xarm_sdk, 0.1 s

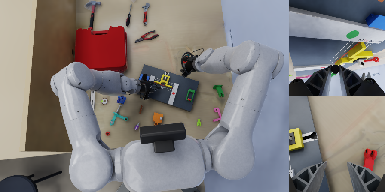R 476 -224 68, 33 30 -90, 74 -67 5, 32. L 376 -68 57, 8 -79 -61, 98 -4 17, 11. Camera 22 50 1057, 30 -3 -95, -10 -99 0
right.set_servo_cartesian([476.5, -224.0, 67.6, 176.8, -26.2, 49.2])
right.set_gripper_position(331)
left.set_servo_cartesian([375.8, -68.3, 57.5, 164.3, 50.4, 75.6])
left.set_gripper_position(116)

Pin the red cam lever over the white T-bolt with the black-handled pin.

right.set_servo_cartesian([487.1, -259.0, 59.2, 177.7, -33.3, 43.4])
right.set_gripper_position(324)
left.set_servo_cartesian([399.3, -66.1, 56.0, 157.6, 49.1, 63.5])
left.set_gripper_position(0)
